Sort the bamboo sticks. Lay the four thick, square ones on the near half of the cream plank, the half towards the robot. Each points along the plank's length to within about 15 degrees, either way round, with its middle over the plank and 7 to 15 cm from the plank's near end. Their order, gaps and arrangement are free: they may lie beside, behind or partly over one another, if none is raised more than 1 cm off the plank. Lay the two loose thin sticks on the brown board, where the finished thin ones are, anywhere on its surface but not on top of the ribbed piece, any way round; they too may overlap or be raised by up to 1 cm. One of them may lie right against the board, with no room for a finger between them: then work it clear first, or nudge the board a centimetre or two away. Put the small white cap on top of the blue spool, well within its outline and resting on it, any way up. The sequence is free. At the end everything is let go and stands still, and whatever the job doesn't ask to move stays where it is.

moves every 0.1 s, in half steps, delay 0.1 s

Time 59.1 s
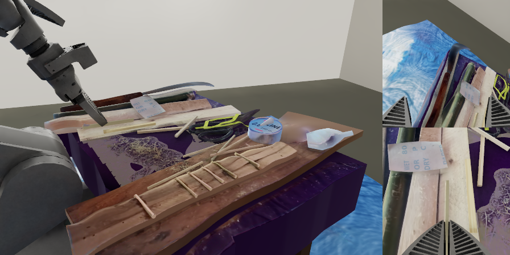C524 R434586448542586529540511409005e437463369 L397527476565564541573463443119e283490390

R499502502500498500514
R499500502500498500508
hold
hold
hold
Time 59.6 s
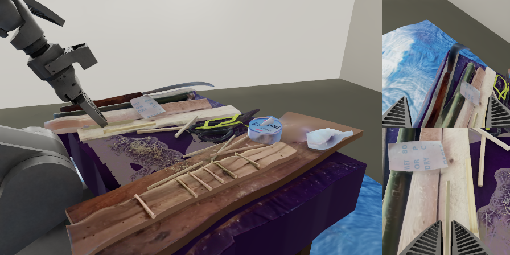C524 R434586448542586529541511409013e437463369 L397527476565564541573463443119e283490390

hold
R500490500
R500480500
R503472502500500500506
R505472503500500500506
R506472501501502498510
R506472501501502498508
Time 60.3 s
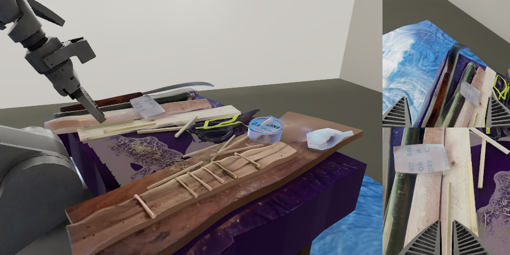C524 R433582448541586529542510410019e439460369 L397527476565564541573463443119e283490390

R506480501500502500505
R506490501
R504498498
hold
hold
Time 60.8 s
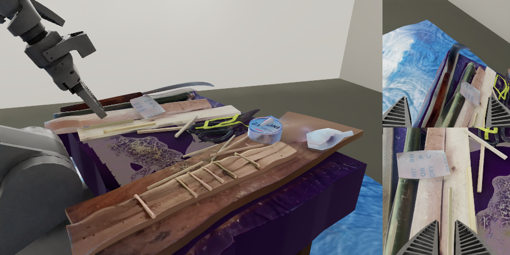C524 R434579449542586529541511409024e439458370 L397527476565564541573463443119e283490390

hold
hold
hold
hold
R508498507503498499500e504498498
R527496525505490496500e512494491
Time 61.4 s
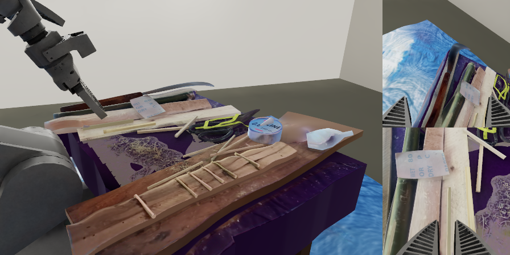C524 R434579448542586529541511409024e440458369 L397527476565564541573463443119e283490390

R551492547509480494500e522488483
R578490561510472492500e532482475
R596486562511466490500e540476465
R609486552507460488500e544470459
R614490531503458488500e544468454
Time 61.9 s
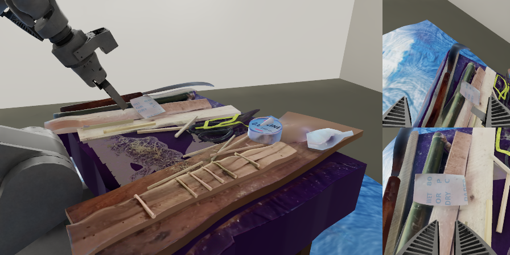C524 R446577461539582543557515419024e445455365 L397527476565564541573463443119e283490390

R616494505497458489500e543466451
R615500471491460492500e541464448
R614506443485464493500e536464447
R610510419480470495500e533468450
R598512407479476497500e525472454
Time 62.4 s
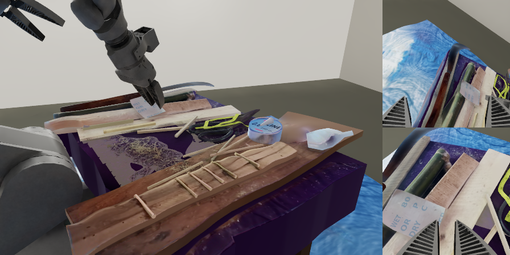C524 R471576461526581552583508445024e455447354 L397527476565564541573463443119e283490390

R583512405479482499500e519476460
R565508420484488500500e514480469
R542504446491494499500e510488480
R518502474e503494490
R506502490
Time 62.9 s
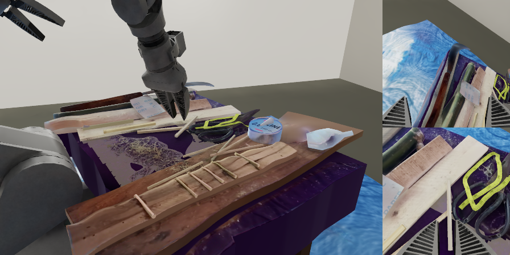C524 R488578442520588544590501457024e459441345 L397527476565564541573463443119e283490390

R501504494
R501504494
R501504494
R501504494
R500502496
hold
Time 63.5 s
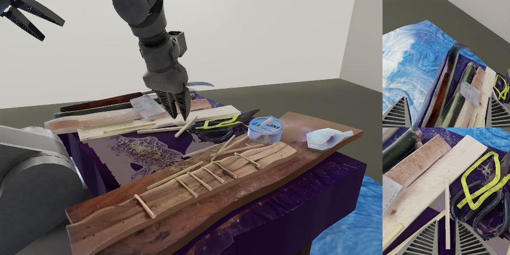C524 R488578442520588544591501458024e460441345 L397527476565564541573463443119e283490390

hold
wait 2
R500510500
R500520500
R500528500
R495528501
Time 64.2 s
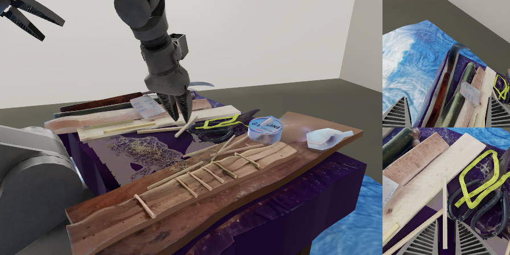C524 R489580441520588543590500457024e459443345 L397527476565564541573463443119e283490390

R495518501
R496518502
R500518504
R498518503
R495512504
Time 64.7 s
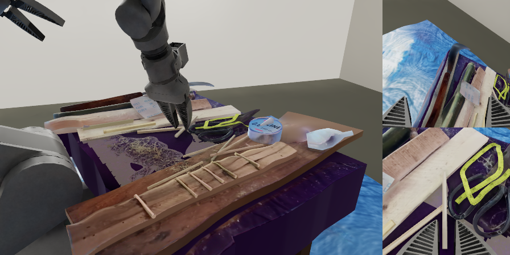C524 R489585441520588543590500457024e458447346 L397527476565564541573463443119e283490390

R496510502
R498508503
R498508503
R497508505
R497508505
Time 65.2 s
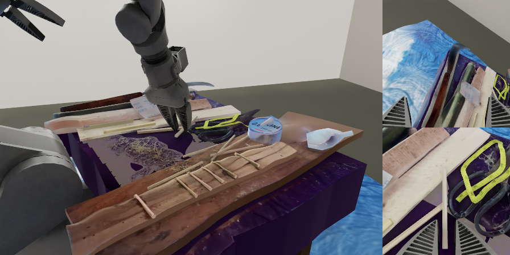C524 R489587440520588543590500457024e457449346 L397527476565564541573463443119e283490390

R498506503
R498504503
R498504503
R497504505
R497502505500498500481
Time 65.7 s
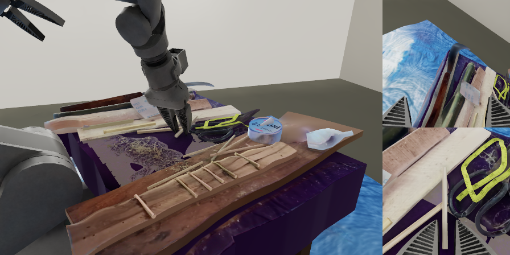C524 R489589440520588543590500457024e457450346 L397527476565564541573463443119e283490390

R500500504500498500481
R499500502500498500494
hold
hold
hold
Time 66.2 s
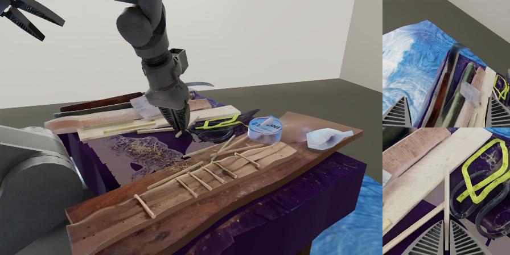C524 R489588441520588543591500458007e457450347 L397527476565564541573463443119e283490390

R499494502
R499486502
R502480501
R505478499
R507476497
R505476499
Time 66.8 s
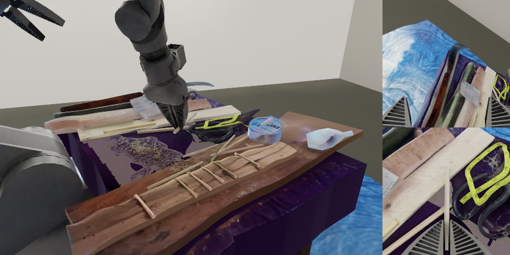C524 R488585441519588544591501459007e458447347 L397527476565564541573463443119e283490390

R507484500
R507492500
R505496499
R504496500
R503498499
hold
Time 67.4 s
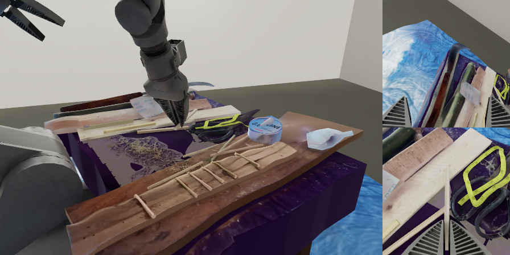C524 R488583441519588543591500460007e458445346 L397527476565564541573463443119e283490390

hold
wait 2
R494498510503502499500e500502500
R477494530507506500500e496504507
R450490556513510501500e493510515
R422488575519514504500e488516523
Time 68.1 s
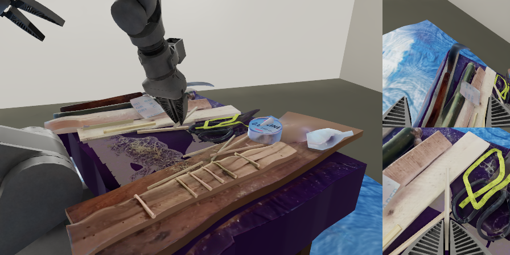C524 R487582444521587545590501456007e458445347 L397527476565564541573463443119e283490390

R403488579520522505500e484520530
R392486570517528506500e478524536
R380488552515532509500e476526537
R377494522509538512500e475526538
R378500489502542513500e472526539
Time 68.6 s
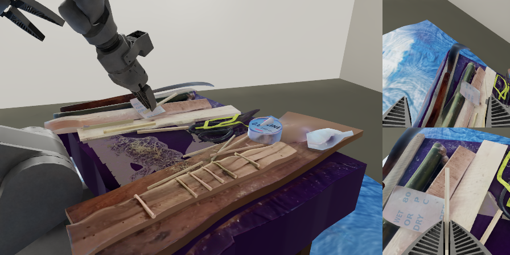C524 R465578459530581550575512436007e454450354 L397527476565564541573463443119e283490390

R379504464496540514500e471524536
R384508441491538515500e471522532
R395508430487534513500e474520528
R408506428487528511500e477518523
R428504438489520507500e482514517
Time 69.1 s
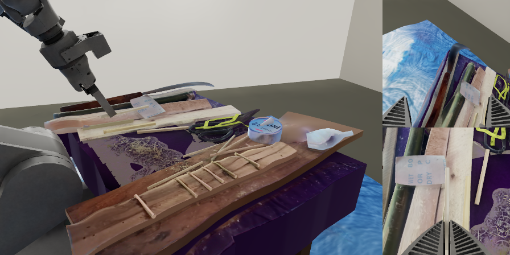C524 R439579446535588533548513413007e448454362 L397527476565564541573463443119e283490390

R454502460492512505500e488510512
R478502487498504503500e494504506
R491502499
hold
hold
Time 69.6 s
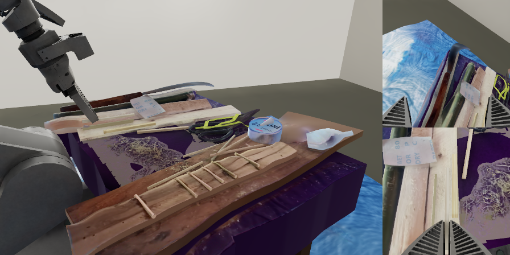C524 R431580439535590526541511409007e446456364 L397527476565564541573463443119e283490390

hold
hold
hold
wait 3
R501510498
R500520496
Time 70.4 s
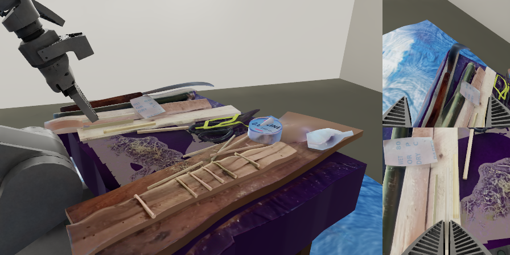C524 R431579439535590526541511409007e446456364 L397527476565564541573463443119e283490390

R501522498
R499518502
R499516502
R498516499e494504506
R499512502e494502506
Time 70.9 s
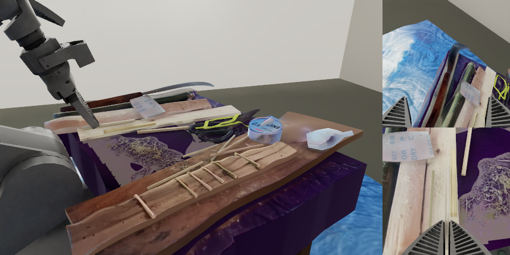C524 R431584438535590526540511409007e444459363 L397527476565564541573463443119e283490390

R501508503
R502508504
R498508499
R498506499
R499504502
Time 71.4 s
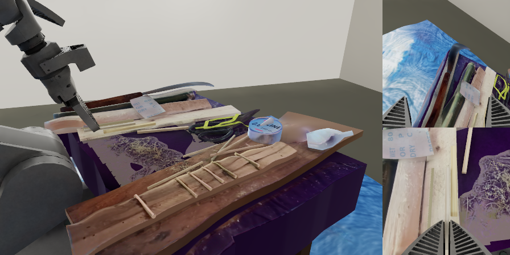C524 R431586439535590526540511409007e443460364 L397527476565564541573463443119e283490390

R499502502498498499508
R499502502498498499508
R500502500500498500506
hold
hold
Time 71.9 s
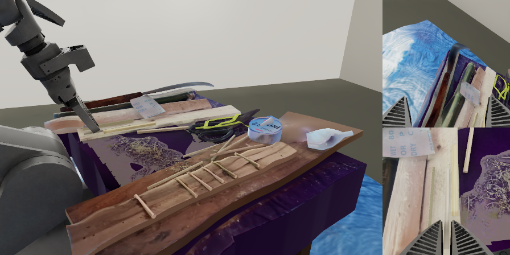C524 R431587439535590526541511409013e443460364 L397527476565564541573463443119e283490390

hold
R500488500
R500478500
R505472503501500498507
R508470507501502498507
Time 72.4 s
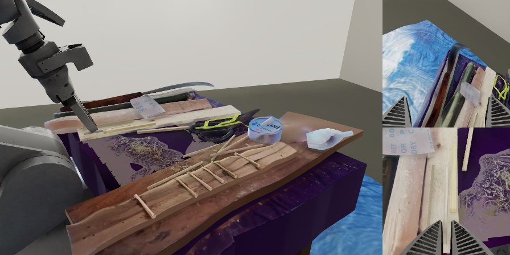C524 R430586438534590526542510410013e444459364 L397527476565564541573463443119e283490390

R505470508500502500510
R504470505502502501507
R503480502
R504490500
R503496502
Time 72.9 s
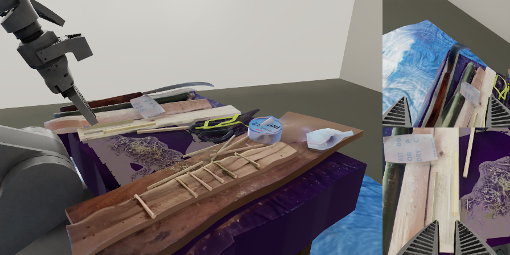C524 R430580438534590527542511410024e446455364 L397527476565564541573463443119e283490390

R503496502
R503496502
R503496502
R504498500
R502498501
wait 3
R505502503e499500502
R520504514499500497500e496502502
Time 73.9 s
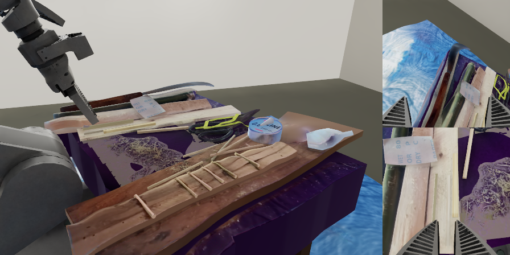C524 R431579439534590526541511409024e446455364 L397527476565564541573463443119e283490390

R540508527498502496500e495508501
R557512537498502496500e495512501
R574516540498504496500e493514500
R588514539498506496500e493516500
R599514534495508497500e490516501
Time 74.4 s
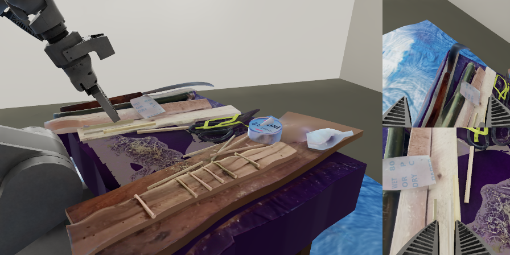C524 R446581446539589524538508408024e445456365 L397527476565564541573463443119e283490390

R605512524494510499500e490518501
R608510514494510499500e490518501
R604508502493510500500e491518499
R597506493493510500500e491518499
R586506484493510503500e491516499
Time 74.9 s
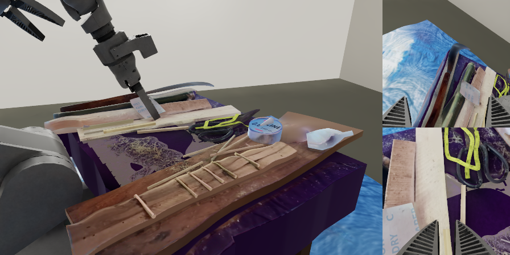C524 R474582451542589516529503404024e443460365 L397527476565564541573463443119e283490390

R570506481495510504500e494512499
R551504482496506502500e494510499
R526504488e497506498
R509504494e498504499
R501504498
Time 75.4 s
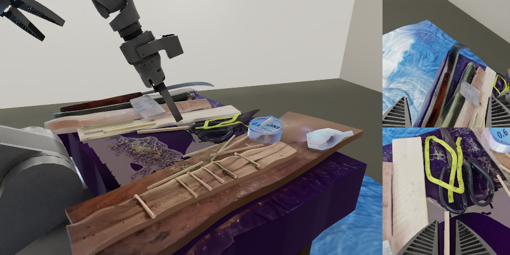C524 R487582448542590510523500403024e442462365 L397527476565564541573463443119e283490390

hold
hold
hold
hold
hold
hold
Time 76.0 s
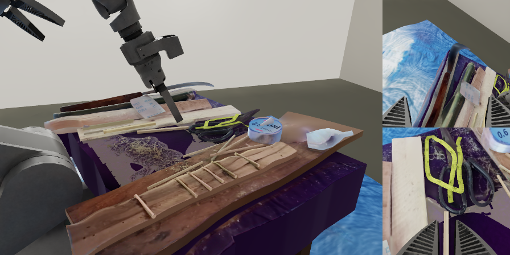C524 R487582448542590510523500403024e441462365 L397527476565564541573463443119e283490390

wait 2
R500510500
R500518500500502500500
R496516500
R492516502
R496516502
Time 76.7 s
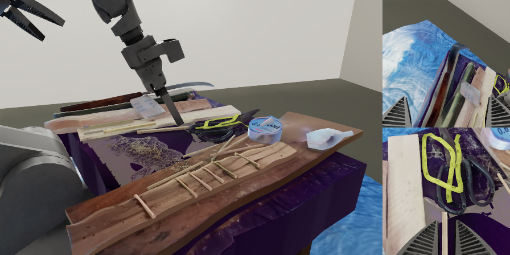C524 R488584447542590510522500403024e440464365 L397527476565564541573463443119e283490390

R496512502
R496510500e488518497
R496508500e488518497
R496514491
R500510493
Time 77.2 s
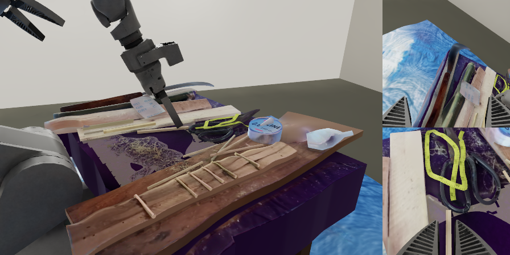C524 R487587448542590511523501403024e437468365 L397527476565564541573463443119e283490390

R498506499
R496506502
R496504502
R496504502
R496504502
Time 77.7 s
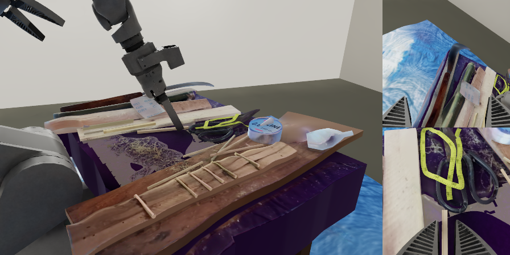C524 R488588447542590510522500403024e436469365 L397527476565564541573463443119e283490390

R496504502
R496502502500500500482
R496500502500500500482
R496500502500498500493
hold
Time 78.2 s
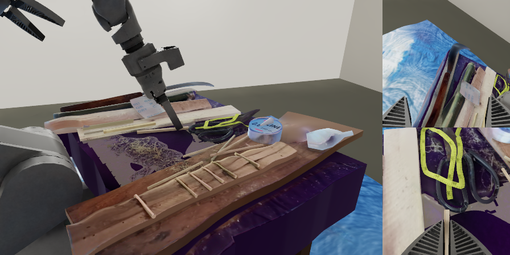C524 R487589447542590510522500403007e435470365 L397527476565564541573463443119e283490390

hold
hold
R500488500
R500478500
R509470496
R509468496
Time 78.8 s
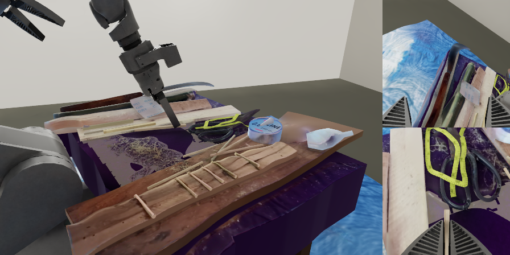C524 R486587448541590511525500403007e437468365 L397527476565564541573463443119e283490390

R505480499
R505490499
R504498498
R504498498
R503498499
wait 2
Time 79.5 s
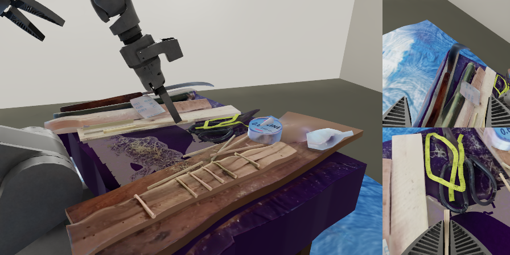C524 R487584448542590511524500403007e440465364 L397527476565564541573463443119e283490390

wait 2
R485496510500498500500e500496504
R444490531502490501500e502484513
R394484548502478501500e504468521
R373482545500474500500e503460525
R383484528498476499500e502462524
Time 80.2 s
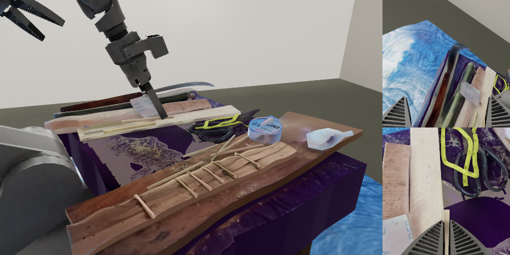C524 R473582453540591514531501405007e440462366 L397527476565564541573463443119e283490390

R423490512498482499500e501472517
R466496503500492500500e502484508
R495498501
hold
hold
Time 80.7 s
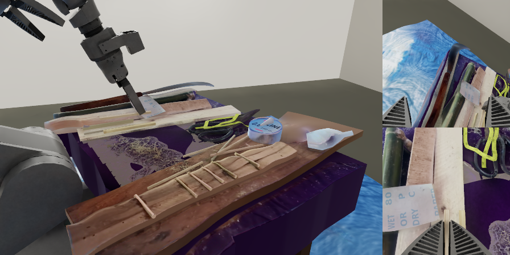C524 R460580455538591517540500408007e441457369 L397527476565564541573463443119e283490390

hold
R500510500
R500518500
R498518499
R495520497e488528493
R497520498e489530491
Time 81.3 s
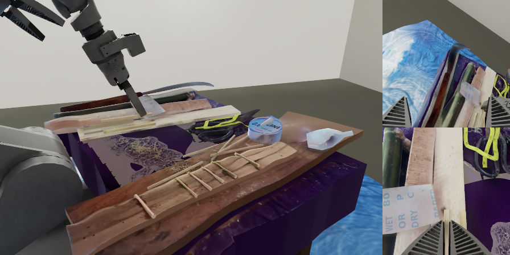C524 R461582456539590518540501408007e440459369 L397527476565564541573463443119e283490390

R498520492
R499514495
R498510499
R497510501
R496508502
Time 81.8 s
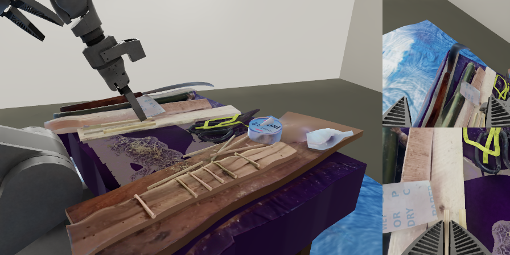C524 R461586455539591517539500408007e438463368 L397527476565564541573463443119e283490390

R496506502
R497506501
R497504501498500499507
R497502501498500499507
R496502500500498500506
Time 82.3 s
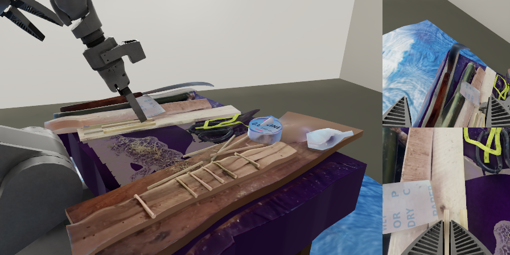C524 R461586456539591517539501408008e437463369 L397527476565564541573463443119e283490390

R497504498
hold
hold
hold
R498490499
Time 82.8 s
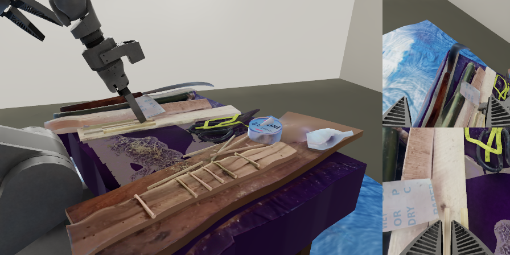C524 R460587455539591517539500408013e437463368 L397527476565564541573463443119e283490390

R498480499
R503472502
R507470504
R506480501
R504490500
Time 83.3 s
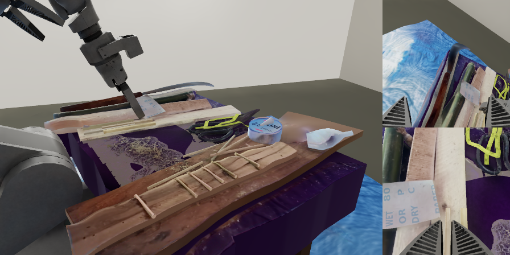C524 R460583455539591517541500409013e439461368 L397527476565564541573463443119e283490390

R503496499
R502496501
R502496501
R502496501
hold
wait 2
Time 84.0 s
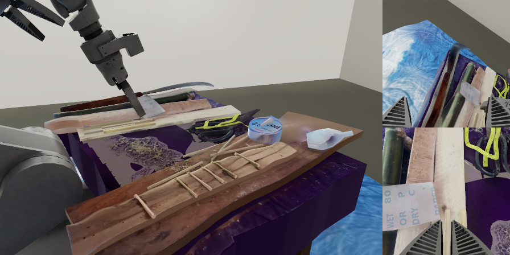C524 R460582456539591517540500408013e440460368 L397527476565564541573463443119e283490390

hold
R531500488499498497500e513494489
R601502456501488491500e549474457
R673506403502478489500e585450413
R700504347500478493500e600430376
R673500314497482501500e586422361
R614498323498486508500e561430371
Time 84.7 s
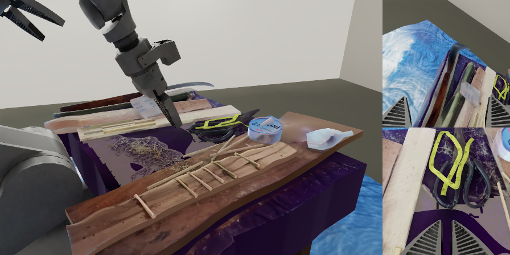C524 R490584434540589523552499415013e454451352 L397527476565564541573463443119e283490390

R558496376498492508500e533452410
R522496443e513478459
R504498486
R499502495
R496504495
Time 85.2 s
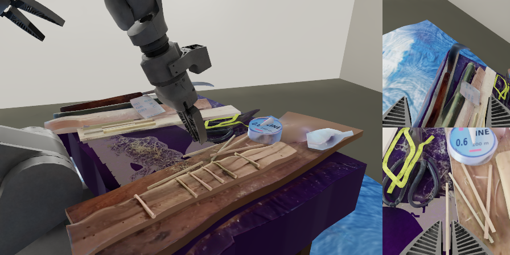C524 R502583415536590524556500417013e461442336 L397527476565564541573463443119e283490390

R496504495
R499504495
R499502497
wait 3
R501510498
R500518500
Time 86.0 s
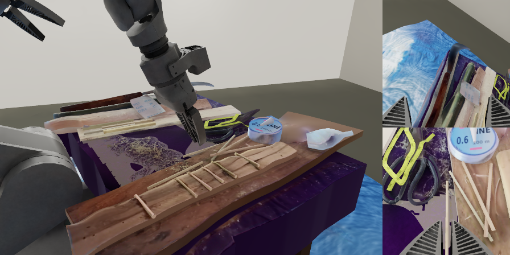C524 R501583414535590524556500417013e461442336 L397527476565564541573463443119e283490390

R497522498
R495522501
R496518502
R495514501
R495510501
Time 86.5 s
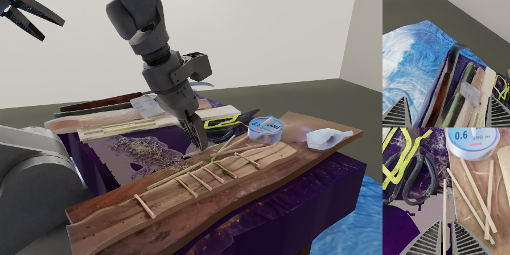C524 R502587414536590524556500417013e461445336 L397527476565564541573463443119e283490390

R495510501
R496508502
R496508502
R496506502
R495506504
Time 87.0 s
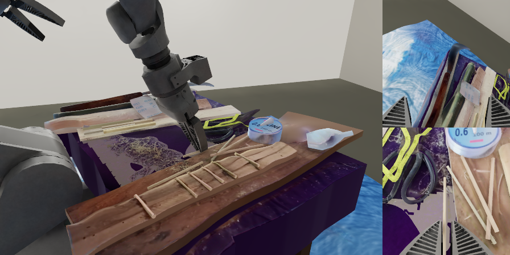C524 R502589413536590524556500417013e460446336 L397527476565564541573463443119e283490390

R495504504501500503492
R495502504501500503492
R495502501
R496502502
R496500502
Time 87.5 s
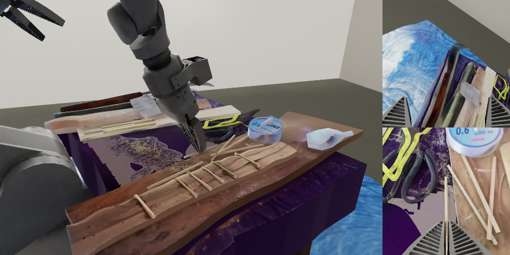C524 R502589414535591524557500418004e460447337 L397527476565564541573463443119e283490390

hold
R497492501
R498482499
R503476499
R507472500
R505474499
